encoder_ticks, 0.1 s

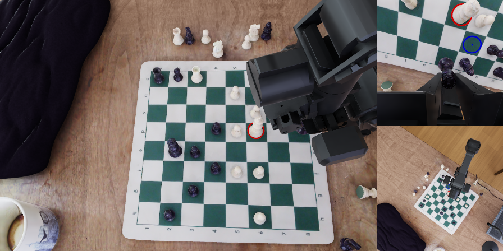R joints 14 51 35 -78 0 0, 86 23 78, -7 -1 -100, 24 -97 -1, 14. Camera 238 233 578, 9 -36 -93, -100 -3 -8
2213,2629,2449,1160,2043,2052,14

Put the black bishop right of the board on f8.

2224,2633,2402,1212,2048,2065,7
